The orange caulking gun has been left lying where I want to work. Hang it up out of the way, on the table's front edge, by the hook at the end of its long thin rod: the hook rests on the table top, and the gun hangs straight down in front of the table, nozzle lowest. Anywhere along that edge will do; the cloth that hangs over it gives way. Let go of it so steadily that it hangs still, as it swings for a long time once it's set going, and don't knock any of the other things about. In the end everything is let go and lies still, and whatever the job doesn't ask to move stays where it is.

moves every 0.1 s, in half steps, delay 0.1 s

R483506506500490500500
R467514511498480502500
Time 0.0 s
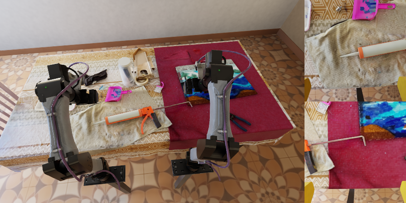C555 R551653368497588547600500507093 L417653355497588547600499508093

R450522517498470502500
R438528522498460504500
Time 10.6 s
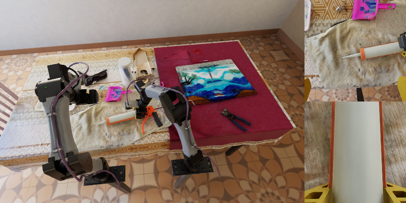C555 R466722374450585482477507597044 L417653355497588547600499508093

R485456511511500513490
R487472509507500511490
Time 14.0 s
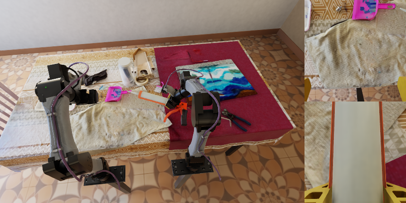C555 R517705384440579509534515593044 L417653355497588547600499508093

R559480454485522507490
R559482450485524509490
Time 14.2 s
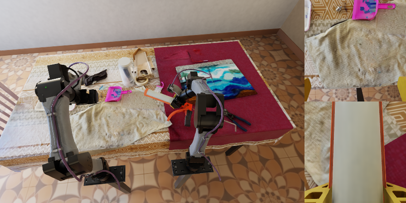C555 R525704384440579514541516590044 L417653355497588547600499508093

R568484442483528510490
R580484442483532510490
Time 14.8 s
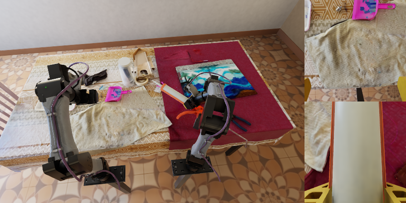C555 R546702382443578526563521575044 L417653355497588547600499508093

R555488435487526513490
R555488433489528513490
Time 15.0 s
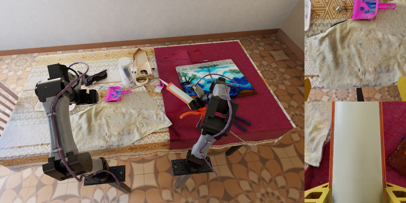C555 R554702380444577531570523568044 L417653355497588547600499508093

R553488433488528515490
R547488434490526515490
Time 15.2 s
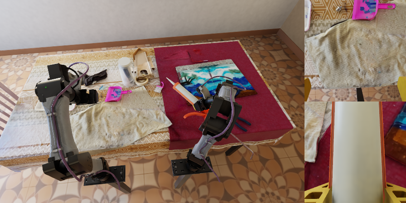C555 R561702378446577535575525561044 L417653355497588547600499508093

R545490432490526517490
R541490432490526517490
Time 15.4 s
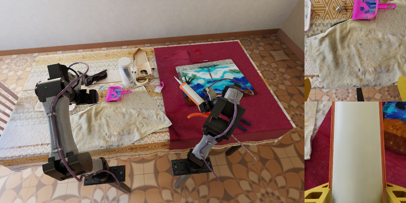C555 R569702375449576540581526553044 L417653355497588547600499508093

R535490433490526519490
R535492431490528519490
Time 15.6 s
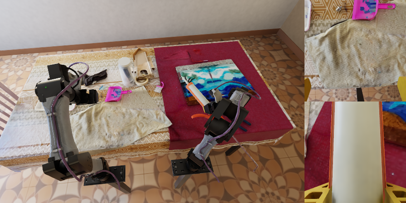C555 R576702372452576544585527546044 L417653355497588547600499508093

R535492431490528519490
R531492435492526521490
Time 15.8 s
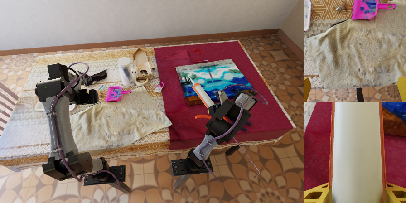C555 R582701369455575548588528538044 L417653355497588547600499508093

R531494433492528521490
R531494433492528523490
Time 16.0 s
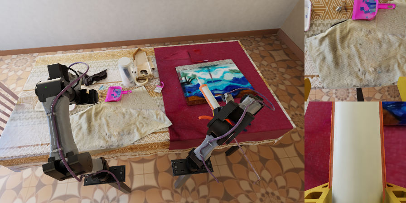C555 R588701365459575552591529529044 L417653355497588547600499508093

R528496437494526523490
R528496437494528523490
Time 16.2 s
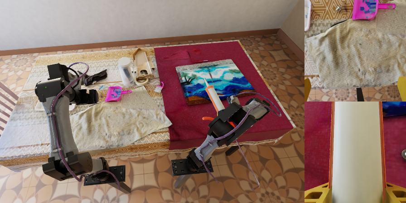C555 R594701360463575555593530521044 L417653355497588547600499508093

R528498437496528524490
R524498438495526526490
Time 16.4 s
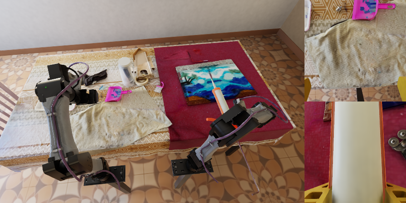C555 R599701356468575558594531512044 L417653355497588547600499508093

R525498434495528526490
R525500434497528526490
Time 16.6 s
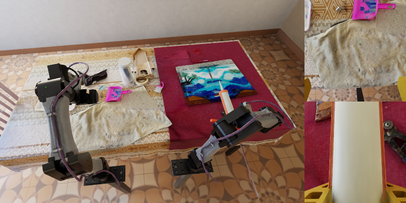C555 R605701351472574561594533504044 L417653355497588547600499508093

R518500436497528528490
R516500435499530528490
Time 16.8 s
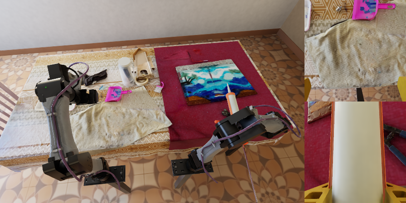C555 R611702346477574563594534495044 L417653355497588547600499508093

R516500435499530528490
R512500437499530530490
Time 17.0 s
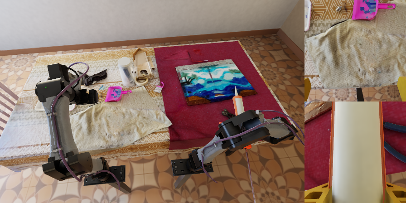C555 R616702340481574565593535487044 L417653355497588547600499508093

R515502435501532530490
R513506435501532532490
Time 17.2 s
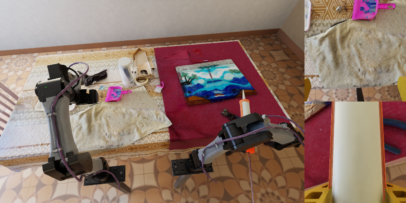C555 R620703335486574566591536479044 L417653355497588547600499508093

R510506437501532532490
R510510437503532532490
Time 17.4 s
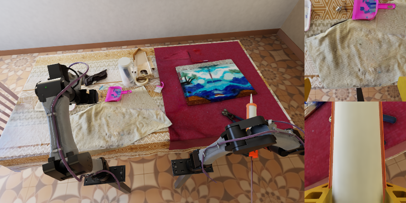C555 R625704329491574567588537471044 L417653355497588547600499508093

R508512437503532532490
R508514437503534532490
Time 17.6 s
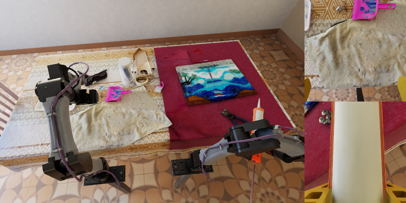C555 R629705323495574567584539463044 L417653355497588547600499508093

R508520437503534534490
R510524439503534534490
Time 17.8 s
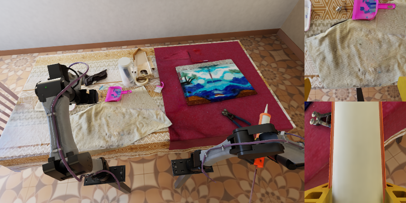C555 R633706317499574568579542456044 L417653355497588547600499508093

R512528439503532532490
R512540443501532534490
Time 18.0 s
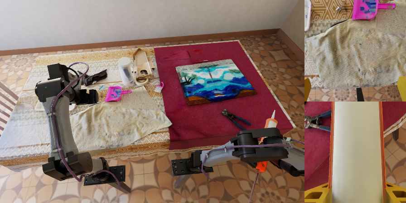C555 R636708311502574568573545449044 L417653355497588547600499508093

R512548445499530534490
R513554447497530534490
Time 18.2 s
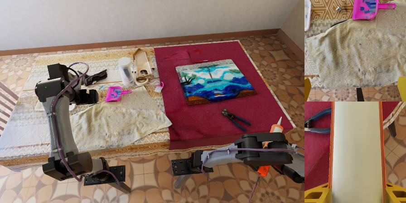C555 R640711306505574568567548443044 L417653355497588547600499508093

R500542464497520530490
R497550468495520532490
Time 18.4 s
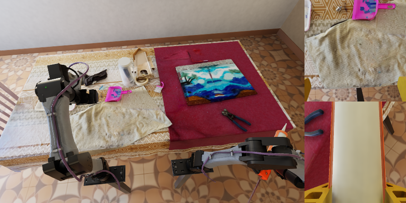C555 R643715302507574567560551438044 L417653355497588547600499508093

R497560472493518533490
R503574470492522535490
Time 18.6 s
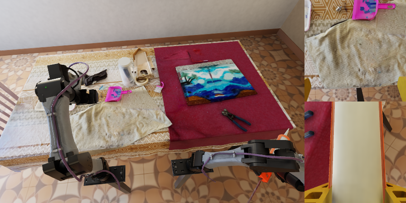C555 R645718300507575566555552435044 L417653355497588547600499508093

R495564473493518533490
R490570479491516533490
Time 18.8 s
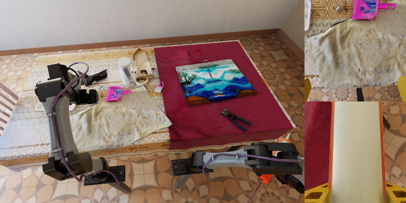C555 R648724298507576565550554432044 L417653355497588547600499508093

R489574485488516535490
R493584487488516537490
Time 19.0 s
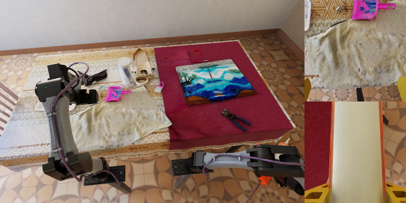C555 R649729296506578563544555429044 L417653355497588547600499508093

R487572493491512533490
R480576496488510535490
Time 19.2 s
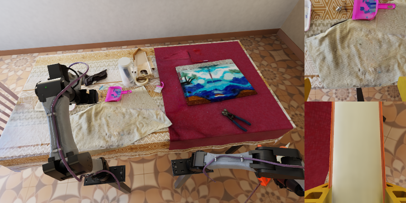C555 R652735294505579561538555426044 L417653355497588547600499508093

R478578504488510535490
R481586508486510537490
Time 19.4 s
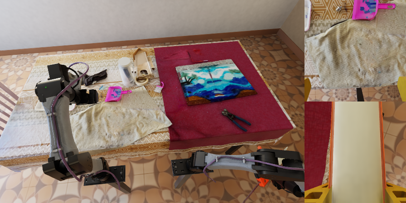C555 R652741293503580559533555423044 L417653355497588547600499508093

R475572510489508533490
R469576511488508535490
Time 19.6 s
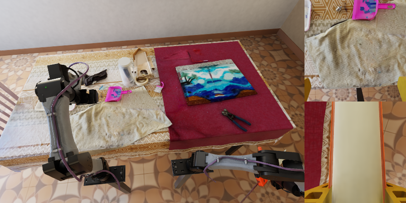C555 R654747294501582558528555421044 L417653355497588547600499508093

R467578511486508537490
R471588511484510537490
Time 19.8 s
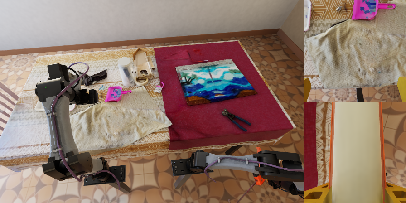C555 R654752295499583556523555420044 L417653355497588547600499508093

R467574509487508533490
R457576512486508537490
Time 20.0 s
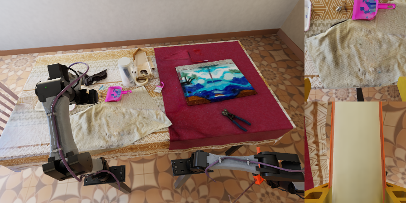C555 R655759296497584555519554418044 L417653355497588547600499508093

R454578514484508539490
R458588516482510538490
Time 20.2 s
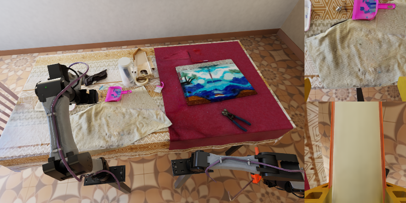C555 R655764297494584553514554417044 L417653355497588547600499508093

R452572513484506535490
R442574516484508537490
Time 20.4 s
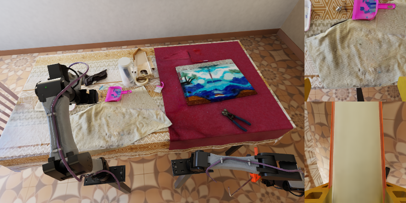C555 R655770298492585551509552415044 L417653355497588547600499508093

R438574516482508538490
R442584518480510538490
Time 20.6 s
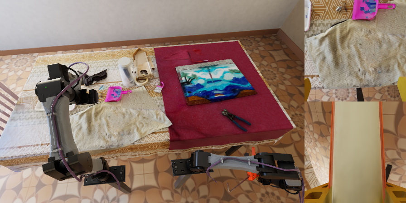C555 R654776300489586550505551414044 L417653355497588547600499508093

R444568515482506534490
R432570517482508538490
